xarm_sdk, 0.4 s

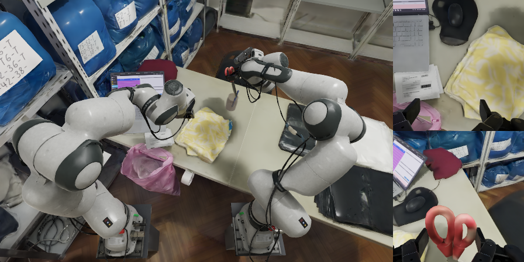R 731 -242 283, 50 51 -70, 72 -69 2, 71. L 452 46 239, 26 0 -97, -1 -100 0, 89. Camera -177 -19 1164, 52 -2 -86, -2 -100 1
right.set_servo_cartesian([730.8, -241.9, 283.4, 178.5, -45.7, 47.5])
right.set_gripper_position(676)
left.set_servo_cartesian([451.5, 45.8, 239.1, 180.0, -15.1, -0.4])
left.set_gripper_position(850)

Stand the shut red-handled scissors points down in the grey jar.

right.set_servo_cartesian([738.9, -236.2, 279.0, 176.7, -49.6, 50.3])
right.set_gripper_position(300)
left.set_servo_cartesian([451.7, 45.7, 239.0, 180.0, -15.2, -0.4])
